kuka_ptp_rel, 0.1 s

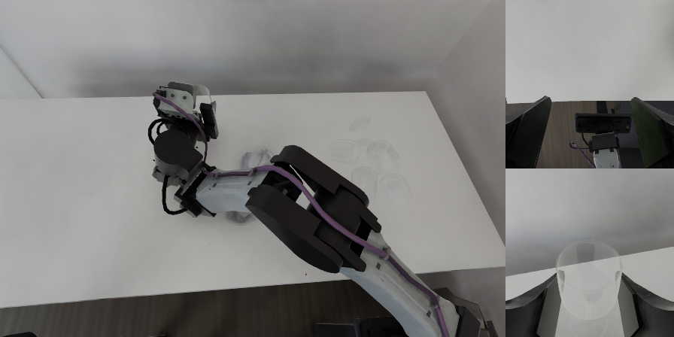R joints 55 150 99 68 68 -16, 470 70 99, 96 -25 11, -25 -97 0, 57. L joints 12 86 110 -88 5 10, 273 357 299, 45 0 -89, 0 -100 0, 87. Camera 51 0 563, 48 -7 -88, -7 -100 4

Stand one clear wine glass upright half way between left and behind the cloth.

R: PTP_REL {A1 0.01, A2 0.00, A3 0.06, A4 -0.18, A5 0.09, A6 0.22}
R: GRIP(22.9)
